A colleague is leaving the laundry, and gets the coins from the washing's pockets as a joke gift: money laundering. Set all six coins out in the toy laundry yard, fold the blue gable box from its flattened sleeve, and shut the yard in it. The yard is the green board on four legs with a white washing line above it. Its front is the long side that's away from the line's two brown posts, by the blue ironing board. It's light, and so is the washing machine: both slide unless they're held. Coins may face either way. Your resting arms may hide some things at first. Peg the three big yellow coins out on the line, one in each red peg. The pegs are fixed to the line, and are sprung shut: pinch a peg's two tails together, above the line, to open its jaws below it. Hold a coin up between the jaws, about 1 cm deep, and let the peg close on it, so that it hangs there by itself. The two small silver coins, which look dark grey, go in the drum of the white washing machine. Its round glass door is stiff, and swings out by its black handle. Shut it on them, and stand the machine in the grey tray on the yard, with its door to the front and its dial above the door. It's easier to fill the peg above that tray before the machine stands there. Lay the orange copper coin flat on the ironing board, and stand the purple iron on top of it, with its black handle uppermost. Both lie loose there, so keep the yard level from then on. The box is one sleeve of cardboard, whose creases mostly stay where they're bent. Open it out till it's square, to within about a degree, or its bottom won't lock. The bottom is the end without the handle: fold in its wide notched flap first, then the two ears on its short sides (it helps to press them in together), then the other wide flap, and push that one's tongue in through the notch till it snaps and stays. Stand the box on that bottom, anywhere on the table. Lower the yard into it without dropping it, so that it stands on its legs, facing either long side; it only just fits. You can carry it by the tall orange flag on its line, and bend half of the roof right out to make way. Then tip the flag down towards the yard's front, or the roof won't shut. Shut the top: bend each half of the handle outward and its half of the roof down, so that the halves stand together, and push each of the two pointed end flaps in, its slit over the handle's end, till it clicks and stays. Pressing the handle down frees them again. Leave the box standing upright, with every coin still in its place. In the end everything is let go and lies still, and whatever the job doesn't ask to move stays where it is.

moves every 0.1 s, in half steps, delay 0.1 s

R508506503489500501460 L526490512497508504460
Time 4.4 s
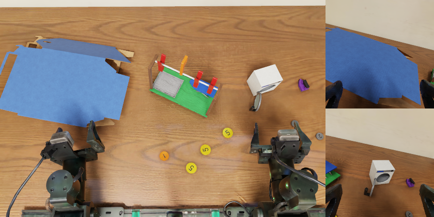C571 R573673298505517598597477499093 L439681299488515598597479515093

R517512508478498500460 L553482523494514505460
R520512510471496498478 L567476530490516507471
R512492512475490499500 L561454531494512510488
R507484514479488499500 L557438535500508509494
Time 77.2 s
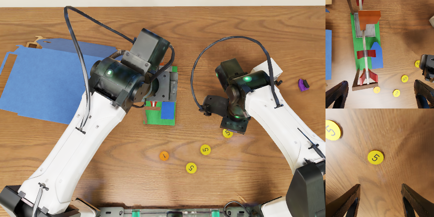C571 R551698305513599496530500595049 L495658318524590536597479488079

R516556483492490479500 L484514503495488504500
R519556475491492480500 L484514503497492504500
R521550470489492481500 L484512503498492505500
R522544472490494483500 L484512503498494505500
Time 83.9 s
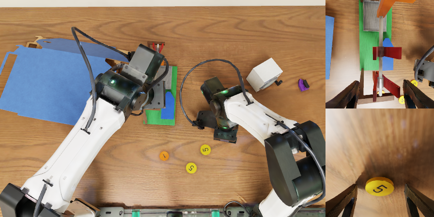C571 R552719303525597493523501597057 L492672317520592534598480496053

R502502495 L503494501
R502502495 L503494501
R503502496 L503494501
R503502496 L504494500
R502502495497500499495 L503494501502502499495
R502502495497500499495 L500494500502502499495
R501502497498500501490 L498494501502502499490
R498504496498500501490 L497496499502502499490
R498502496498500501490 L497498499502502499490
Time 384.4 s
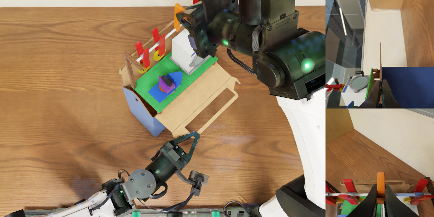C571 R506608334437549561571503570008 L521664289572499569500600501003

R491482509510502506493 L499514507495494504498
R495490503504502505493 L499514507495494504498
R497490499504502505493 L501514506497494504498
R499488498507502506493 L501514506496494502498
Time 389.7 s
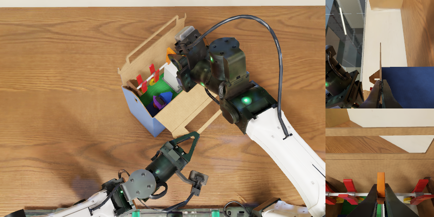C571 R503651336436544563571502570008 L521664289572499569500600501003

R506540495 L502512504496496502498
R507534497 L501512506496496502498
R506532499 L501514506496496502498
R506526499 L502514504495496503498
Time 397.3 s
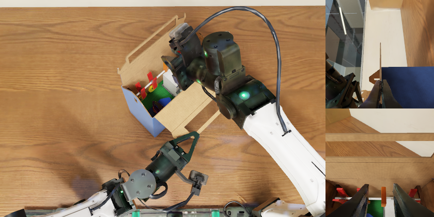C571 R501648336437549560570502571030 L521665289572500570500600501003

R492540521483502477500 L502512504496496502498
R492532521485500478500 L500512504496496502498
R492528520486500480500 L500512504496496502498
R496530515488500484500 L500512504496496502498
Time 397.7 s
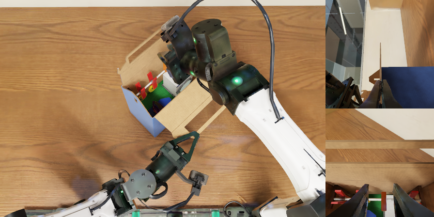C571 R499649338441558556570502571030 L521665289572500570500600501003

R501534511491500486500 L500512504496496502498
R503536507492500488500 L500512504496496502498
R504538505492500488500 L500510504
R504540505492502488500 L500508504
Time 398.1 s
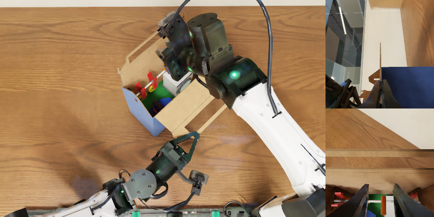C571 R498648339442559556570502571030 L521665289572500570500600501003

R504540505492502488500 L500508504
R504540505492502488500 L500508504
R504540505490500489500 L500508504
R504540505490500489500 L500508504
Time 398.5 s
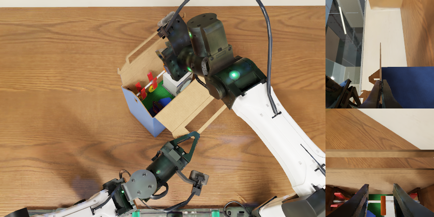C571 R498648339442560556570501571030 L521665289571500570500600501003

R504540505491500491500 L500508504
R504538505491500491500 L499508503
R504540505491500491500 L499506503
R505540506492500488500 L499506503
R505540506492502488500 L497506504
R505540506493500490500 L497506504
R504540505491500491500 L499506503
R504540505491500491500 L499506503
R504540505491500491500 L499506503
R504540505490500489500 L498506505
R505540506490502489500 L497506504
R505540506493502490500 L499506503
R505538506491500491500 L499506503
R504540505491500491500 L497506504
R504540505491500491500 L499506503
R505540506491502491500 L499506503
R505540506490502489500 L497506504
R503552512490502489500 L497506504
R501562517491502491500 L499506503
R500568520491502491500 L499506503
R502570514490502489500 L497506504
R508574507487502486500 L499506503
R509572505485502487500 L497506504
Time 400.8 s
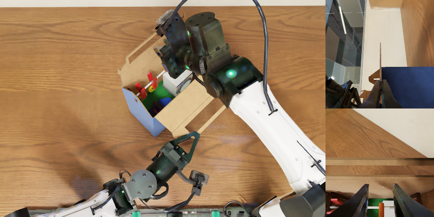C571 R497649341442558557570501571030 L521665289571500570500600501003

R505552502487502486500 L497506504
R504534498487502486500 L499506503
R504532498488502488500 L499506503
R502526504491502491500 L497506504
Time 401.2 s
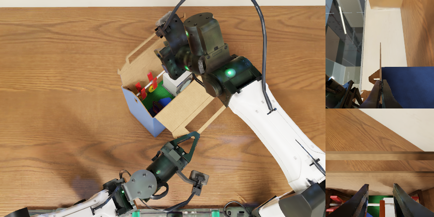C571 R497650341443560556570501571030 L521665289571500570500600501003

R503534505491502491500 L497506504
R504536505491502491500 L499506503
R504538505491502491500 L499506503
R504538505491502491500 L497506504
R504538505491502491500 L497506504
R504538505491502491500 L499506503
R504538505491502491500 L499506503
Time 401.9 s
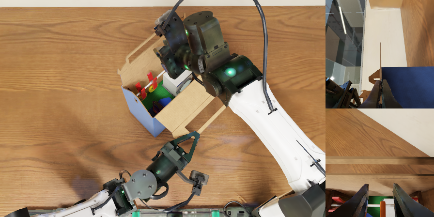C571 R496649341443560556570501571030 L521665289571500570500600501003

R504534503491502491500 L497506504
R502522504495502494500 L497506504
R501506502 L497506504
L499506503
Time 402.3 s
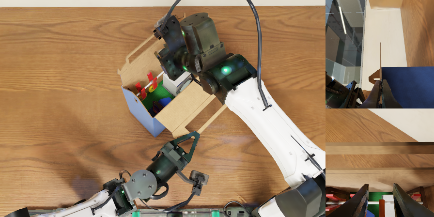C571 R497654341446564554571501570030 L521665289571500570500600501003

L499506503
L499506503
L499506503
L497506504
L499506503
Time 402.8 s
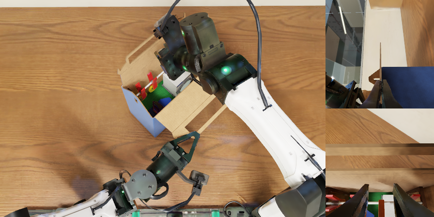C571 R497653341446564554571501570030 L521665289571500570500600501003

L499506503
L497506504
L497506504
L499506503
L499506503
L499506503
L499506503
R500502500500500500477 L499506503
R500502500500500500477 L497506504
R500502500500500500490 L499506503
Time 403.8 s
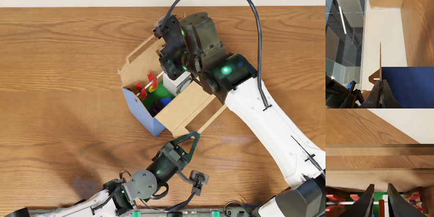C571 R497653341446564554571501570011 L521665289571500570500600501003

L499506503
L499506503
L497506504
L497506504
R502516499 L499504503
R504530498 L499504503
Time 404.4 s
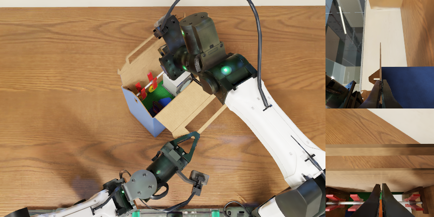C571 R497653341446564555571501570003 L521665289571500570500600501003

R509544491 L499504503
R515552484 L499504503
R522538476496500497500 L499504503
R531536468493500494500 L499504503
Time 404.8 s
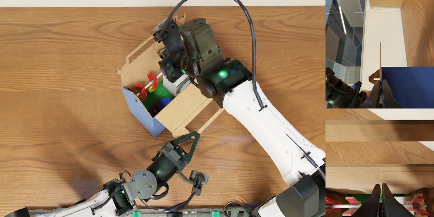C571 R497657342445563556571500570003 L521665289571500570500600501003

R536546463489500490500 L499504503
R538550464485500487500 L499504503
R541556465478500482500 L499502503
R539548466476500478500
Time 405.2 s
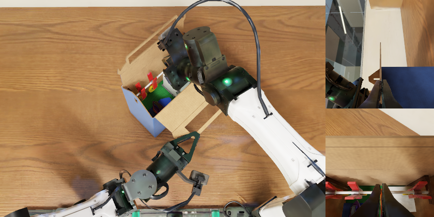C571 R500662336448567552571501570003 L521665289571500570500600501003

R534534473478500477500
R527524483480502476500
R522522494479502475500
R523528498475502470500
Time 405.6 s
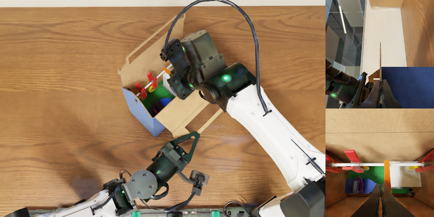C571 R505669330458582539571503570003 L521665289571499570501600500003

R515520504486500480500
R506508508496500491500
R504498505
R504498503
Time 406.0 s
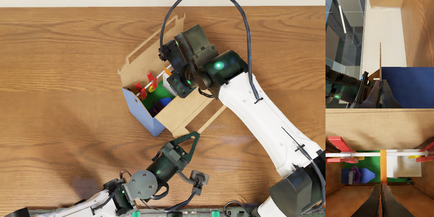C571 R507672330467589532572502569003 L521665289571499570501600500003

R506474504504498503500
R508448503507498506500
R513426505511496510500
R518412505515496513500
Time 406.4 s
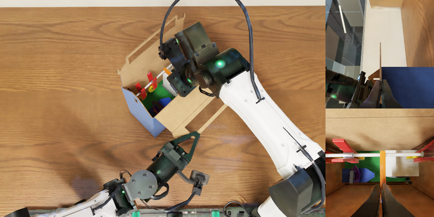C571 R507669330467589533572501570003 L521665289571499570501600500003

R545408501518496518500
R568402499522498523500
R566418495519496522500
R548450488512494516500
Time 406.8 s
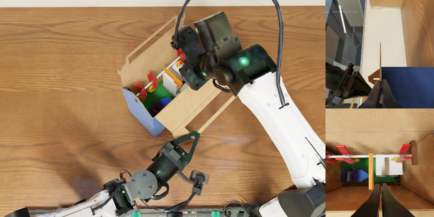C571 R514656332462583541572499569003 L521665289571500570501600500003

R529480486506492513500
R523494487502494510500
R521488488502494510500
R521482488504496509500
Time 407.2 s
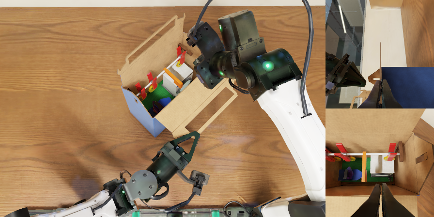C571 R520653332458579544572500570003 L521665289571500571501600500003

R519480489504496509500
R519482489504496509500
R519484489504496509500
R515488489503496507500
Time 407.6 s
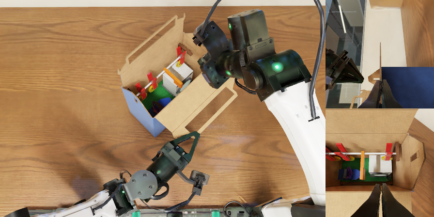C571 R522651332456577545571500570003 L521665289571500571501600500003

R508492489503496505500
R506494490503498505500
R506494490501498506500
R506494490501498506500
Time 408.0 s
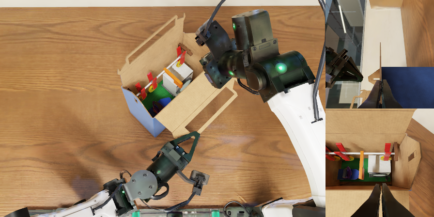C571 R523650332455577546571499571003 L521665289571500571501600500003

R506492490501498506500
R506494490
R506494490
R506494490
R506494490
R506494490
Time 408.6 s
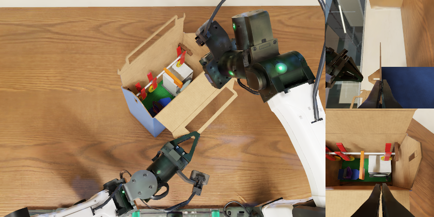C571 R523650331454577545571500571003 L521665289571500571501600500003

R505494491
R502494495
hold
hold
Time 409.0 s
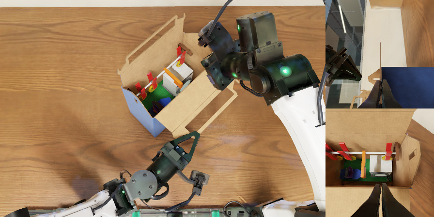C571 R523649330453575546570501571003 L521665289571500571501600500003

hold
R520498477507500506496 L500500500501500502514
R535494452513500514500 L500500500501500502514
R544488435517500516500 L500496500502502499510
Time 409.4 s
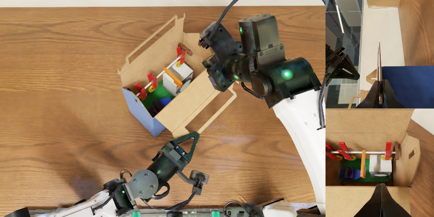C571 R525650329452574547571501571000 L521668290570504571497600498010

R544480428518498518500 L502476495505504491500
R542488429516496519500 L504476494505504491500
R537496434514496520500 L504476494505504491500
R535496435514494520500 L504476494505506491500
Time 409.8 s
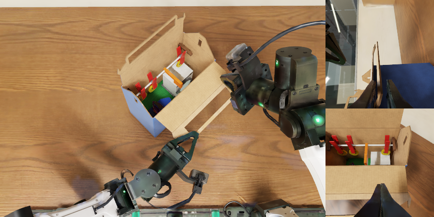C571 R535646317446562557572499569000 L521669290569506572495600497015

R536494432515492522500 L502474495505506491500
R535494433517492521500 L504474494505506491500
R514496456511490515500 L501456497493506481500
R494498478503490507500 L497436504483504468500
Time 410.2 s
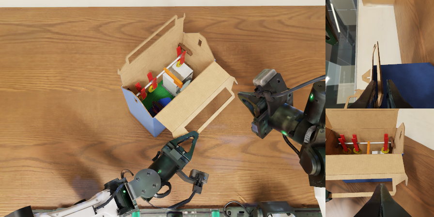C571 R543645306441550564573499568000 L521670290569507572494600496015

R488502494498492505500 L497408508478504453500
R495510503496496502500 L498392514473502444500
R497510504 L494388516473502442500
R497510504 L493388514474502440500
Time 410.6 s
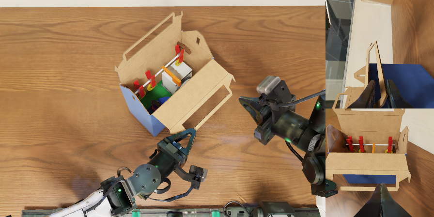C571 R542643304438546563571499571000 L519667292568512572504598480016

R498510505 L493394512474504440500
R498510505 L493400512474506440500
R498510505 L492404511474506440500
R498510505 L491406509473506442500
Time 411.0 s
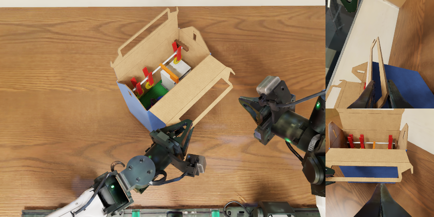C571 R542643304437546563570499571000 L516659295567510573526590464016

R498510505 L491410509473506442500
R498510505 L489410510473506442500
R499510503 L488410508474508441500
R499508503 L489410505475510443500
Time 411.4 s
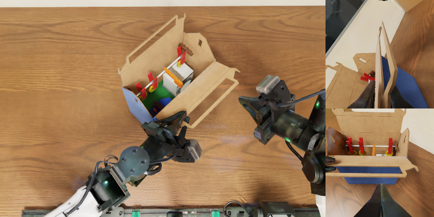C571 R542644304437547563570499571000 L513655300565511575545574450016

L489408505477512442500
L490410502477512442500
L481414483480512448500
L471416463484512452500
